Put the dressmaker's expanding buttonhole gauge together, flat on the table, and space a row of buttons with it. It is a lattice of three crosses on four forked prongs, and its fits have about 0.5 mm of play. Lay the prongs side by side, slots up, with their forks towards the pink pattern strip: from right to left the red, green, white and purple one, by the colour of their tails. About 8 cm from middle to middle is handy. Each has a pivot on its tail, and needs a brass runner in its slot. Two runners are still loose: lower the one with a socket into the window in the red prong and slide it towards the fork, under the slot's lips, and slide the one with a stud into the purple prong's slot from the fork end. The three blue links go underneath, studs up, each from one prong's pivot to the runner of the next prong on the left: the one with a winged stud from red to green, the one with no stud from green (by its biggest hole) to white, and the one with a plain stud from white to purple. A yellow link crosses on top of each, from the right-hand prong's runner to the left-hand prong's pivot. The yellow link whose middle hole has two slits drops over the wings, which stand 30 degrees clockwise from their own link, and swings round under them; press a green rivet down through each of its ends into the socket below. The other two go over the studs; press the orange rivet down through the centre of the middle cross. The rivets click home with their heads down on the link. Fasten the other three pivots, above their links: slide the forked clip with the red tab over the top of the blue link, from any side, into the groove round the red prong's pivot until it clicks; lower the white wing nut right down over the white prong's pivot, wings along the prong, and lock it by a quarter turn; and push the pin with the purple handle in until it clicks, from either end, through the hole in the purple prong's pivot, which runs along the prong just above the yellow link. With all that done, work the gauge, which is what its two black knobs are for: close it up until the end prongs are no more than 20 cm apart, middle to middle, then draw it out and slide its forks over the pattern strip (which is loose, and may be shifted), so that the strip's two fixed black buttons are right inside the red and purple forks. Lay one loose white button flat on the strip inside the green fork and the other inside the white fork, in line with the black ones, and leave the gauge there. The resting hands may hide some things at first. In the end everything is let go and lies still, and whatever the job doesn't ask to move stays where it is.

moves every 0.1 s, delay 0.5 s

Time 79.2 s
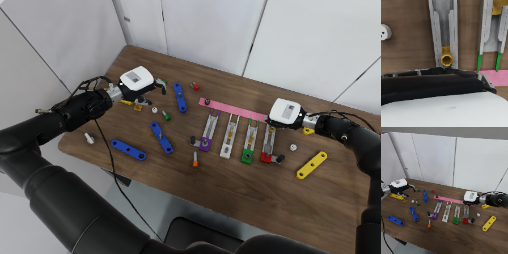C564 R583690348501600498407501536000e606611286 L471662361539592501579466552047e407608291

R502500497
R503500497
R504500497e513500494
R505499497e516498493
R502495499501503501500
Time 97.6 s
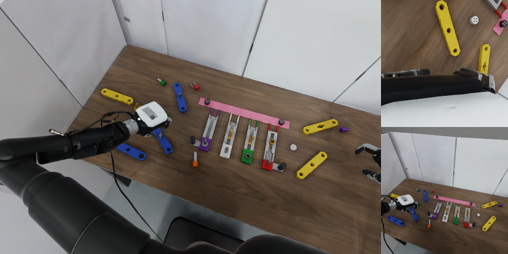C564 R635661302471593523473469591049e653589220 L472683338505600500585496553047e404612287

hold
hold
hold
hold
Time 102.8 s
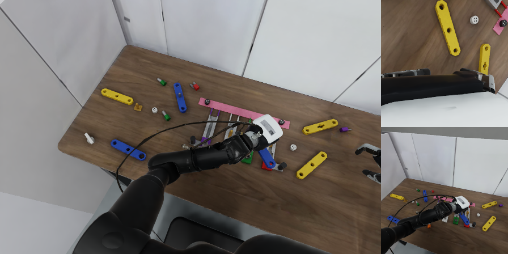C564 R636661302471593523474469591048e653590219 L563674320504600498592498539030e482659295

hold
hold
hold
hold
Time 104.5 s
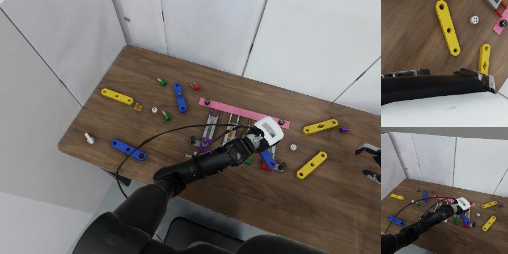C564 R636661302471593523474469591048e653590219 L564678320504600500592496539030e485664287

L502500508
L502500508
L501499509
L501499508
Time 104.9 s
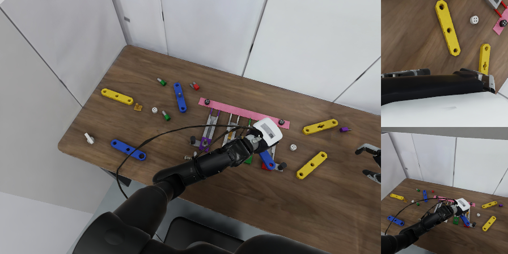C564 R636661302471593523474469591048e653590219 L564680321504600499592497539030e485665286

L500501505
L500503502
L499504501
L499504500
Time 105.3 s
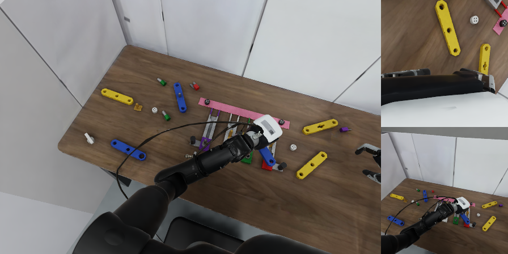C564 R636661302471593523474469591048e653590219 L565680324504600499592497539030e486665286

L500503500
hold
hold
hold
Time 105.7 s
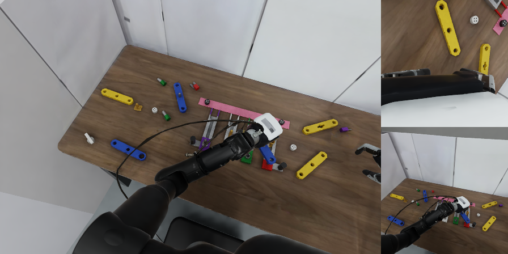C564 R636661302471593523474469591048e653590219 L566681326504600499592497540030e487664286

hold
L500499499496501499490
L501498498492503496490
L499499500494502497490
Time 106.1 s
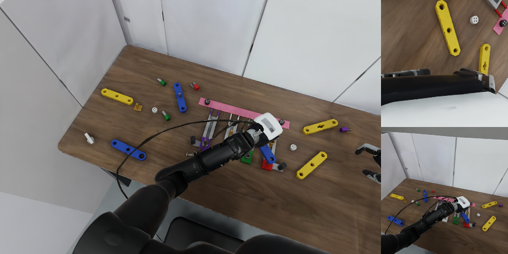C564 R636661302471593523474469591048e653590219 L566681326504600500592496540030e487664287

L497499504
L498499502
L498500502
L498500502
L499500502
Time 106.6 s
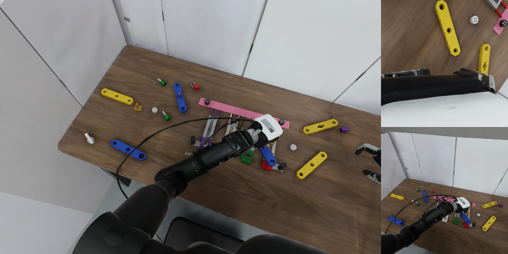C564 R636661302471593523474469591048e653590219 L566682324506600493593497537030e487664287

hold
hold
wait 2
L501499501500502500490
L503499502500505500490
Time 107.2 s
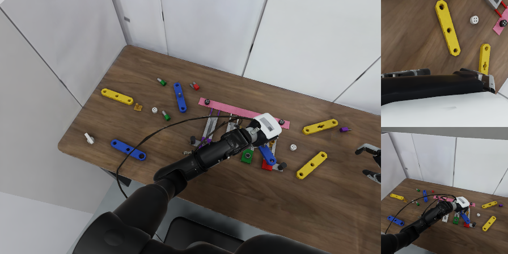C564 R636661302471593523474469591048e653590219 L566682325507599492593496537030e486664287

L503499502500504500490
L502499500
L502499499
L502499499
L502499499
L502499498
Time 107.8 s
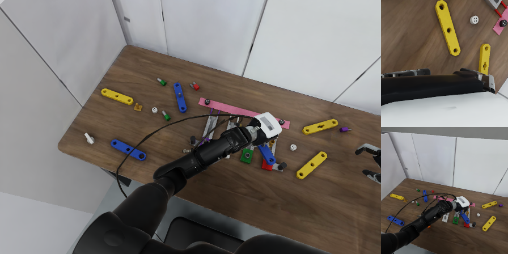C564 R636661302471593523474469591048e653590219 L566682326506599491594497535030e486663288

L501499498
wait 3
L501501498
L501503498
L500505499
L499506500
L499507501
L500508500e496499503
L499507499e496498503
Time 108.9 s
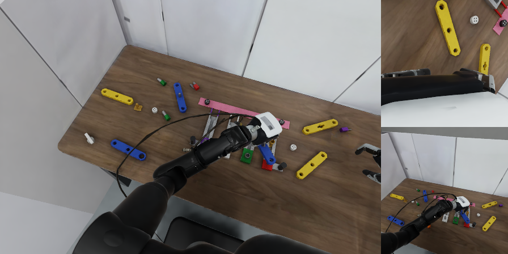C564 R636661302471593523474469591048e653590219 L566682326506599491594497534030e486663289

L498506499
L498505500
L498504499
L498504499
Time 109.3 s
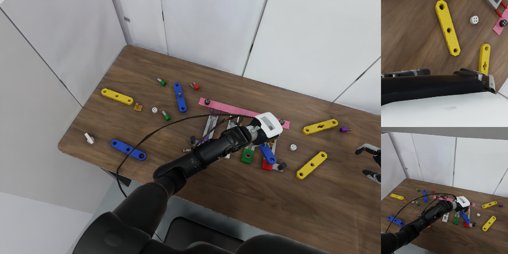C564 R636661302471593523474469591048e653590219 L567682326508599492594495533030e486663289

L498504499
L499503500
L499502500
hold
hold
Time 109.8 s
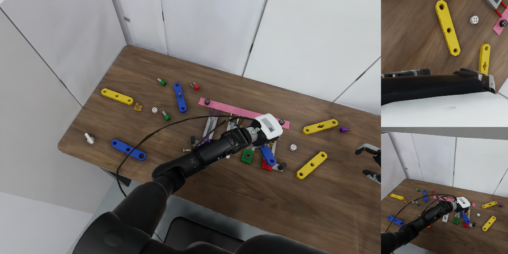C564 R636661302471593523474469591048e653590219 L567683325507599492595495532030e485663289

hold
L499500501500502501490
L499499502
L499500503
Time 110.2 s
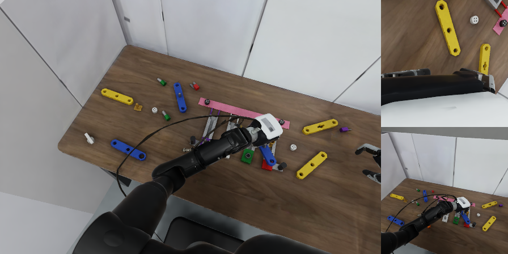C564 R636661302471593523474469591048e653590219 L567683325507599492595496532030e485663290

L498500503501502500490
L499500503501503500490
L500500504501504500490
L501500501500502500490
L501500498
L501498498
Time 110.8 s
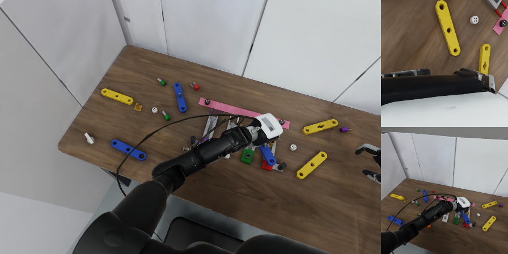C564 R636661302471593523474469591048e653590219 L567683326507599491595496531030e485662290

L500498499500499500490
L499500500
L500501499e496498503
Le496498504
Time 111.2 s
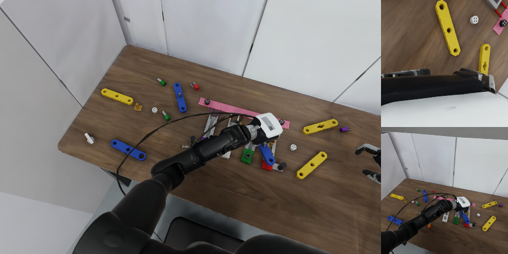C564 R636661302471593523474469591048e653590219 L567683326506599491596496529030e484662291

hold
hold
hold
hold
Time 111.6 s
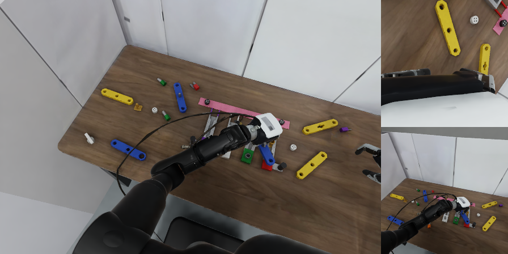C564 R636661302471593523474469591048e653590219 L567683326506599491596497529030e484661292

hold
L501502499
L501506499
L500509499
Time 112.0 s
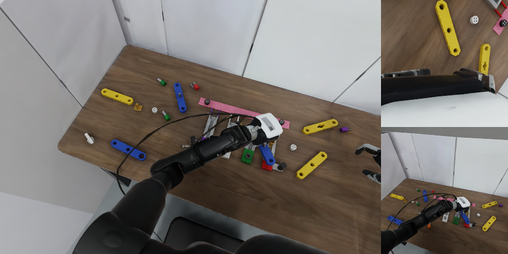C564 R636661302471593523474469591048e653590219 L567683326506599491595497530030e483661292

L499511500
L499508500
L499508500
L499508500
L498509500
L498506500
L498504500
